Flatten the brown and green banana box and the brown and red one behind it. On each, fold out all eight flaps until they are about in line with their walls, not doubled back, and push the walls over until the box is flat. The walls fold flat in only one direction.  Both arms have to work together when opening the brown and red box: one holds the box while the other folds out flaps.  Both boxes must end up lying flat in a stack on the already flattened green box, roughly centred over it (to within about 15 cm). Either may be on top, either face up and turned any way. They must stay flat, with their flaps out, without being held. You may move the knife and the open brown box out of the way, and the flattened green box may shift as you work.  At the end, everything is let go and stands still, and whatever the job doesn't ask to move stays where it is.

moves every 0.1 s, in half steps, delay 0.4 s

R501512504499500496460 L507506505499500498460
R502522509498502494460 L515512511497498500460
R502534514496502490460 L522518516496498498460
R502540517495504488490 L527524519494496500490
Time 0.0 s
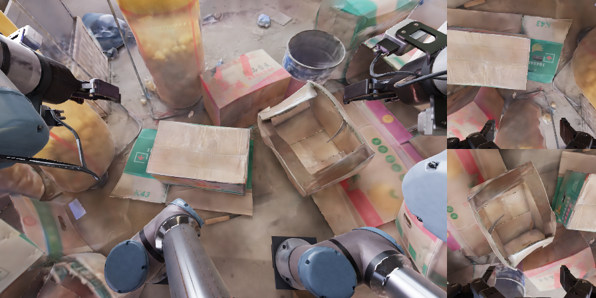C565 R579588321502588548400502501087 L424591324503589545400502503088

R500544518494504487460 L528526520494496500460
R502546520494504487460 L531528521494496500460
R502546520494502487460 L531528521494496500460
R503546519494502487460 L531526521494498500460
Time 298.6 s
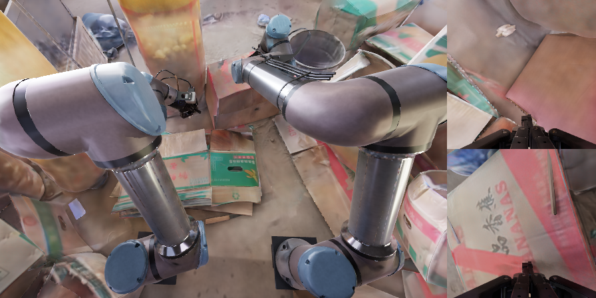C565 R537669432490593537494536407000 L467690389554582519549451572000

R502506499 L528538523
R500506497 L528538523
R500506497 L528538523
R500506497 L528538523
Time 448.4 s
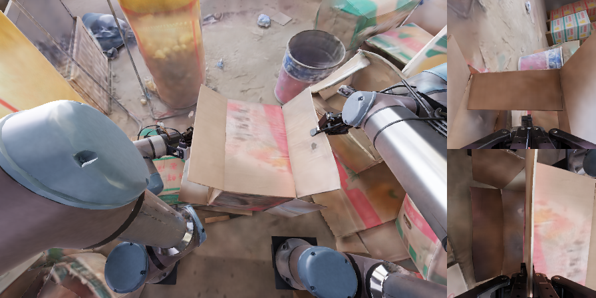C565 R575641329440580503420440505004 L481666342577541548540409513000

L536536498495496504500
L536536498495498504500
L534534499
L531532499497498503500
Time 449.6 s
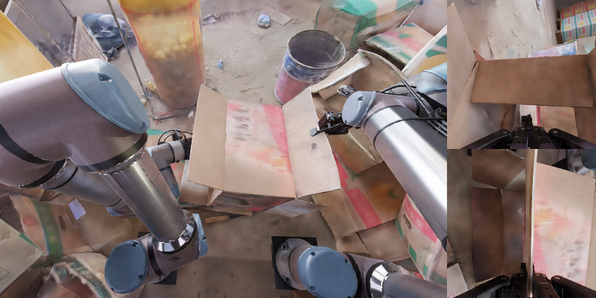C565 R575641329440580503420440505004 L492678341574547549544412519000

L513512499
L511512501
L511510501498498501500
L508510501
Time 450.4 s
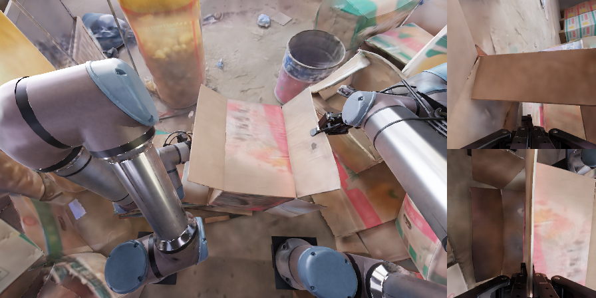C565 R575641329440580503420440505004 L495681341573549549545413520000

L506506500
L506506500498498501500
L506506500
L506506500
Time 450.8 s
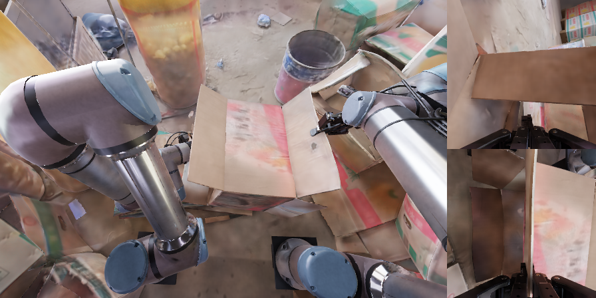C565 R575641329440580503420440505004 L496682341572549549545413521000

L506504500
L506504500
L506504500
L506504500
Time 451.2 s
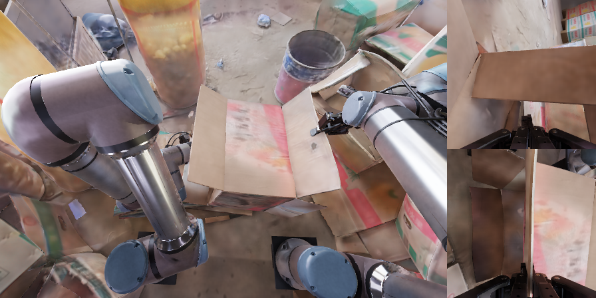C565 R575641329440580503420440505004 L497683341572550549545413522000

L504504499
hold
hold
hold
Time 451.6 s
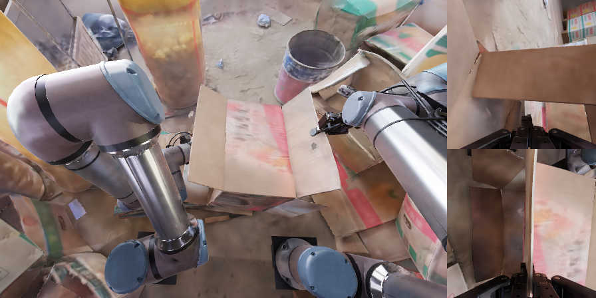C565 R575641329440580503420440505004 L498684341572550549545414522000

hold
hold
L509502508
L520504514
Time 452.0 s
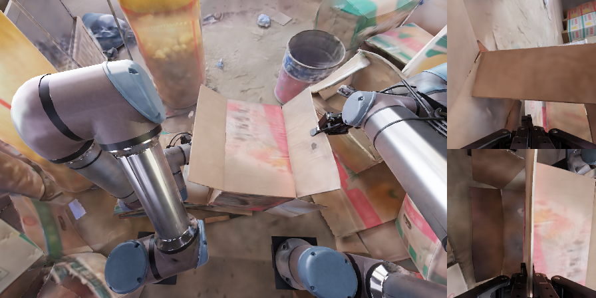C565 R575641329440580503420440505004 L498684341572550549545414522000

L528506520
L535508525
L537510527
L535510525
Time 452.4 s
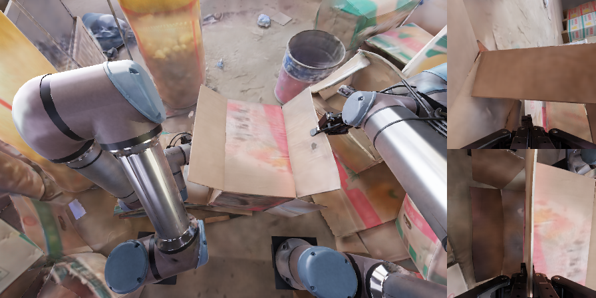C565 R575641329440580503420440505004 L499684342572550549545413522000

L535510525501498502500
L535510525
L537510527
L539510527
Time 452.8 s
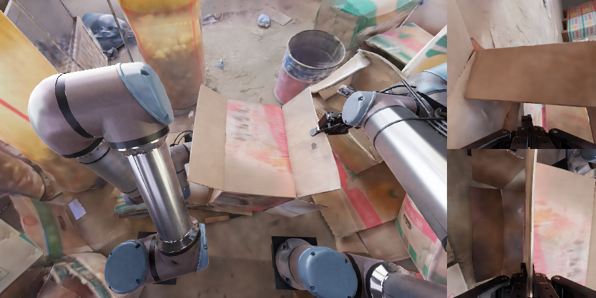C565 R575641329440580503420440505004 L503685345572550549545413522000

L539510527
L535510525502498499500
L519506528
L505502533
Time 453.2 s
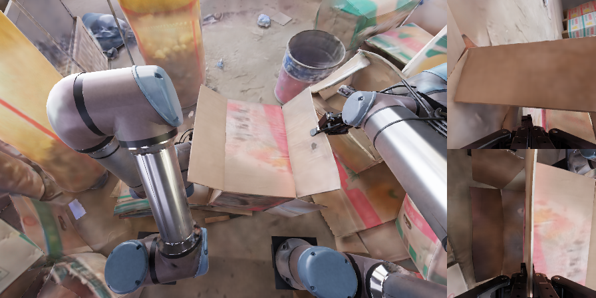C565 R575641329440580503420440505004 L507687348571550550545414522000

L490500538
L486498533
L476496524
L466492516
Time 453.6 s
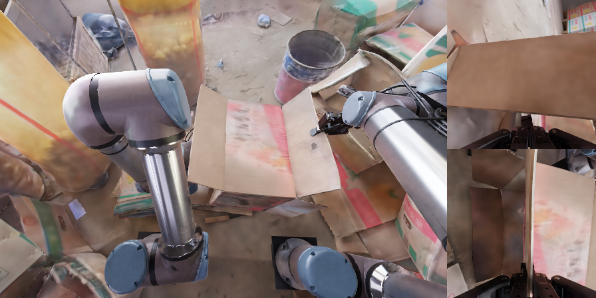C565 R575641329440580503420440505004 L510688351571549551545413522000

L460488511
L454486508
L451486505
L452484502
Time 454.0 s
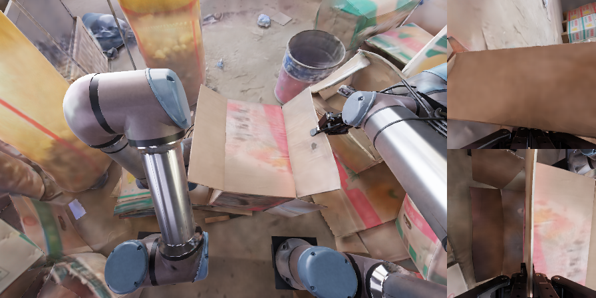C565 R575641329440580503420440505004 L509688354571549551545413522000

L452484502
L453486507
L454486511
L452488515
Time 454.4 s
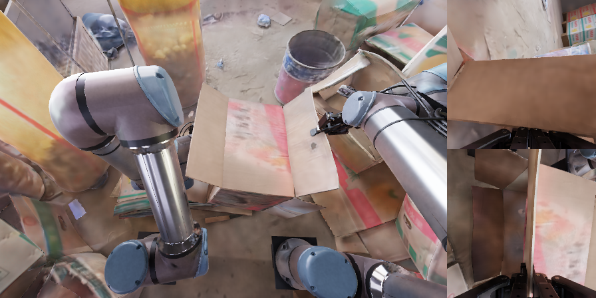C565 R575641329440580503420440505004 L503686355571549551545413522000

L454488517
L453488520
L453488520
L455488521
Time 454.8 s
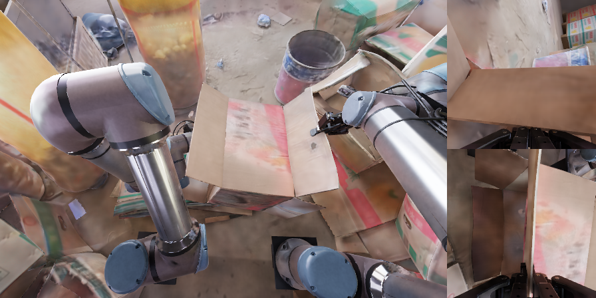C565 R575641329440580503420440505004 L498685356571549551545413522000

L456488525
L460488530
L462490533
L464490534
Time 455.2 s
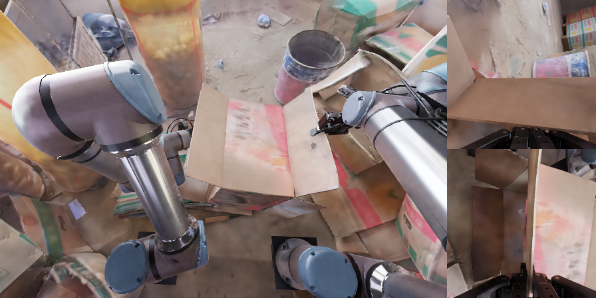C565 R575641329440580503420440505004 L492684358571549551545413522000

L465490536
L464490537
L464490537
L468492539
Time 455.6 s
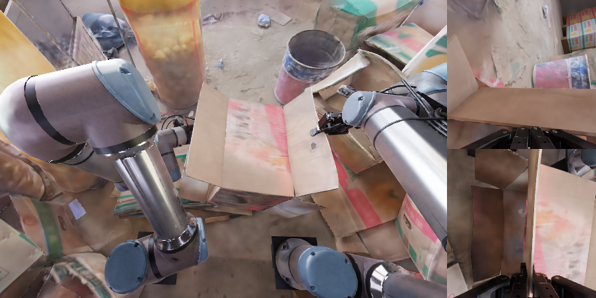C565 R575641329440580503420440505004 L488683361571549551545413522000

L469492540
L473494542
L473494545
L474494546
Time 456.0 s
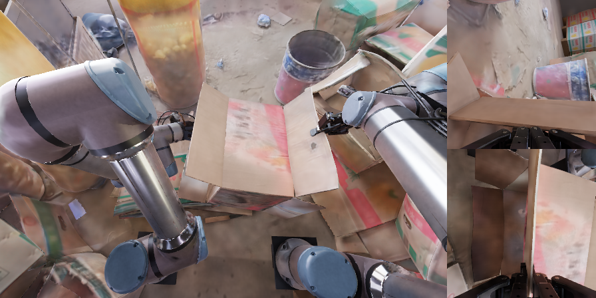C565 R575641329440580503420440505004 L484682366571549551545413522000

L476496545
L476496545
L473494527500502500500
L470492508497504500500
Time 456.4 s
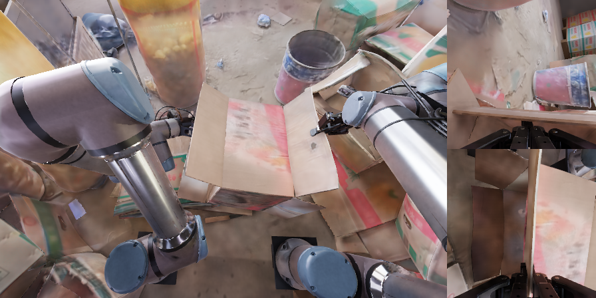C565 R575641329440580503420440505004 L480682371571549551545413522000

L465488491496506498500
L464484481496508498500
L465484475496508498500
L478486466489516496500
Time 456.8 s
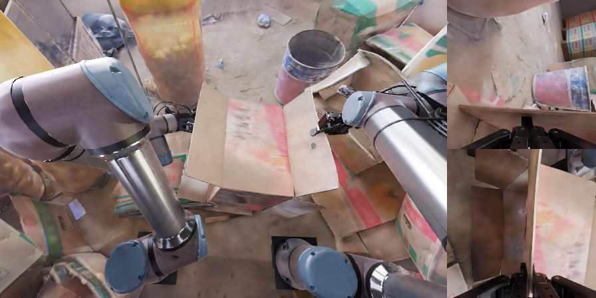C565 R575641329440580503420440505004 L478681375571549550545413522000

L493488461482522495500
L502490463481524493500
L510490462481526493500
L515490460481524493500
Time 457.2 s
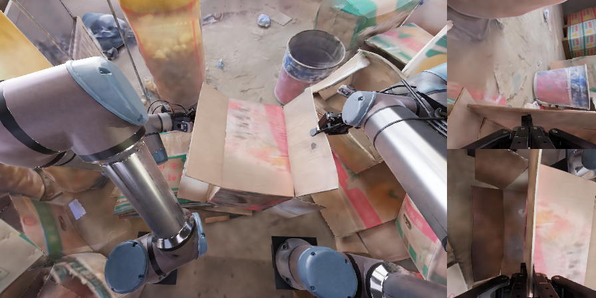C565 R575641329440580503420440505004 L474680373573550547545414522000

L518492457481524493500
L521494455481524493500
L524496455484522490500
L524496455487520485500
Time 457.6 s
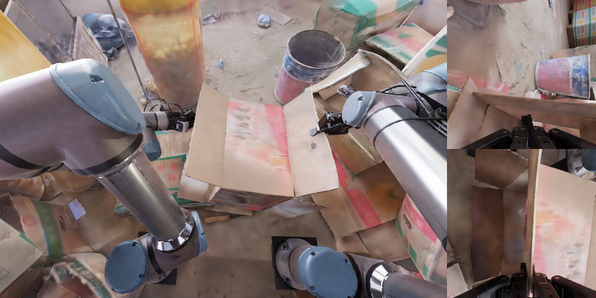C565 R575641329440580503420440505004 L474679368578551535545414525000

L524496455488520484500
L524496455490518479500
L520496462493514483500
L518496463493514483500
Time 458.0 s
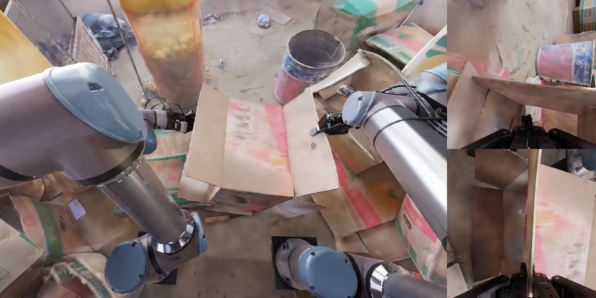C565 R575641329440580503420440505004 L477679363583551523545415527000

L517498461493512483500
L518500460493512483500
L520500456493512483500
L520500456493512483500
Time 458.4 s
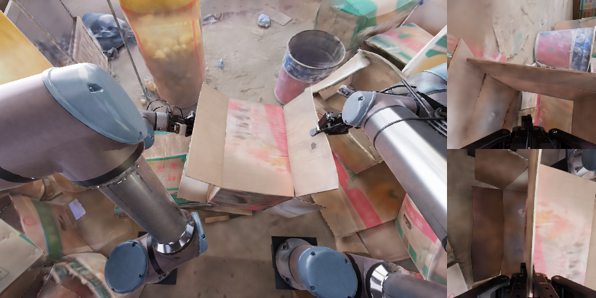C565 R575641329440580503420440505004 L480679357588545515540413528000

L518500463492510485500
L518500463492512485500
L518500463492512485500
L518502460492512485500
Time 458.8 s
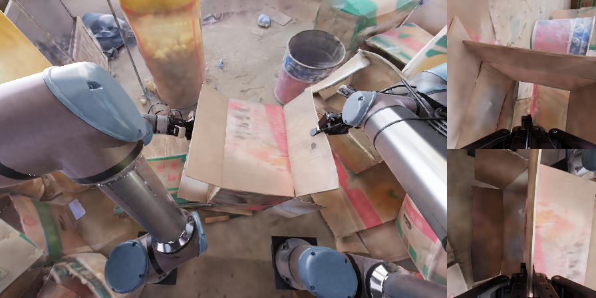C565 R575641329440580503420440505004 L482679352592539509536411529000

L521502457491512484500
L521502455493512483500
L520502462492512485500
L520502462492514488500
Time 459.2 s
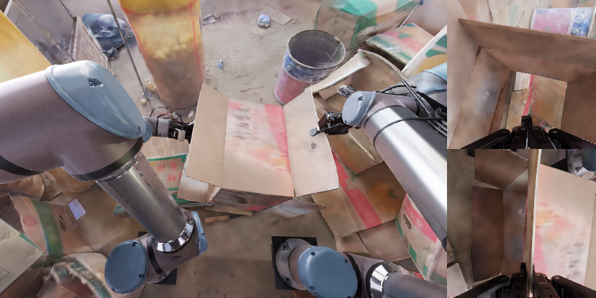C565 R575641329440580503420440505004 L484679348594534503531410530000

L520502459489518491500
L521504457488522492500
L520504459486522493500
L521504457485526498500
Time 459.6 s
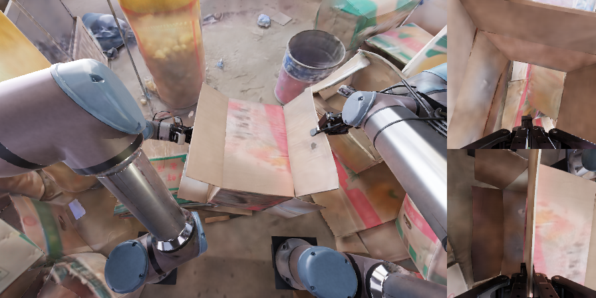C565 R575641329440580503420440505004 L487680343596528497527409532000

L521504457483528502500
L520504456481532503500
L521504455480534504500
L521506455478536506500
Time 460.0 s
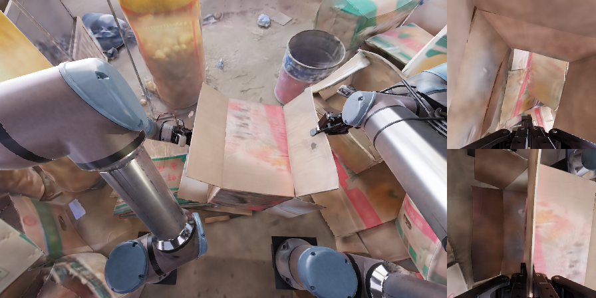C565 R575641329440580503420440505004 L489680338596525488527410534000

L521506455478536506500
L520506456478534506500
L520506459481532506500
L518504460483530505500
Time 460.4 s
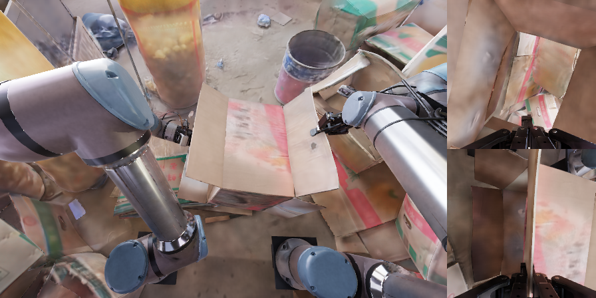C565 R575641329440580503420440505004 L492681333593524473533413537000

L517504464484528503500
L515504468486526505500
L513504473486524505500
L512502474487520503500
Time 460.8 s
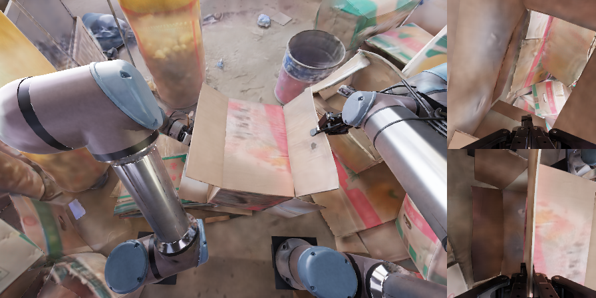C565 R575641329440580503420440505004 L494682327588524458541417539000

L511502477489518502500
L510502478489516502500
L510502481491516502500
L507502483491514502500
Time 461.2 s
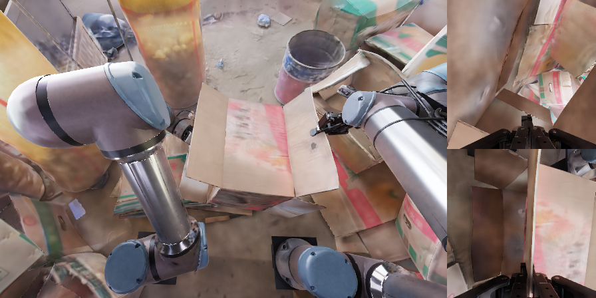C565 R575641329440580503420440505004 L496683324582522448546420539000

L508502485493512501500
L507500486494510502500
L505500488494510502500
L505500488494510502500
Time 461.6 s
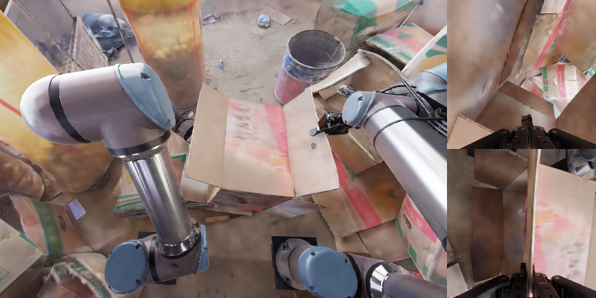C565 R575641329440580503420440505004 L497683321578521441550423539000

L505500490494508502500
L505500490496508501500
L503500492496506501500
L503500492496506501500
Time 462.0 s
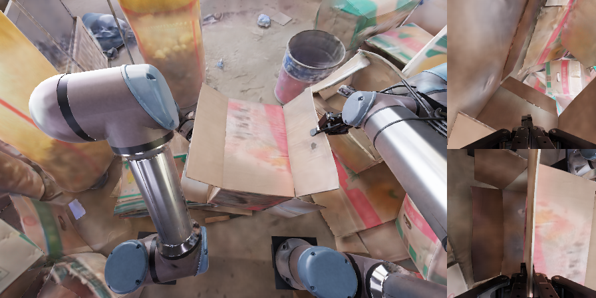C565 R575641329440580503420440505004 L498683319575520437552424539000

L503500492496506501500
L503500492496506501500
L503500492496506501500
L503500492496506501500
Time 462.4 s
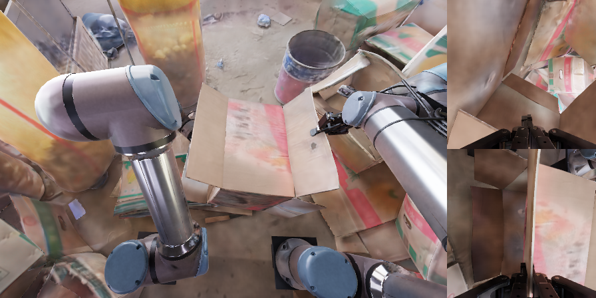C565 R575641329440580503420440505004 L498684318573519435554425538000

L503500492496506501500
L505500493497506500500
L505500493497506500500
L503500495497506500500
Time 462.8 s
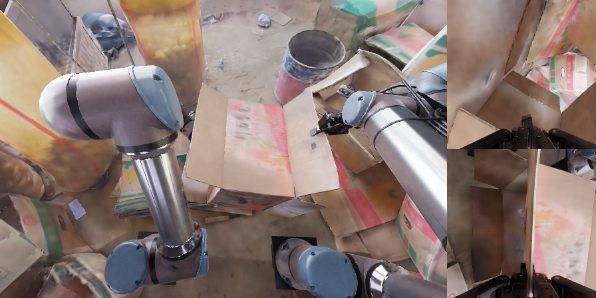C565 R575641329440580503420440505004 L499684317571519432555426538000

L502498496
hold
hold
hold
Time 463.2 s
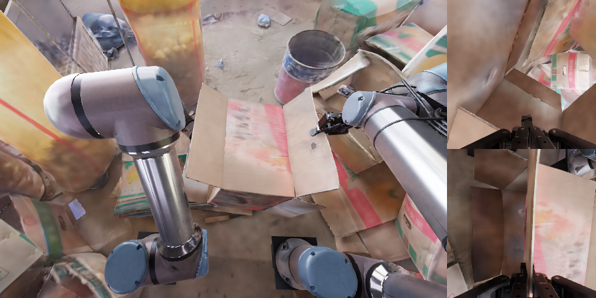C565 R575641329440580503420440505004 L499684316570518430557427538000

hold
hold
hold
L500502506499502498500
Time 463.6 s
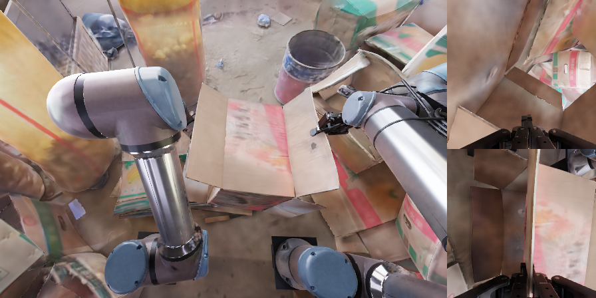C565 R575641329440580503420440505004 L499684316569517429557427538000

L499504511497504500500
L507506502
L513508491
L521508479
L527508471
L531508465
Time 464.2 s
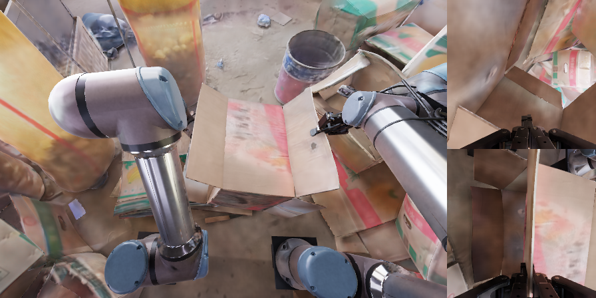C565 R575641329440580503420440505004 L499684317568517429557427537000

L528506468
L529506467
L529506467
L531506465
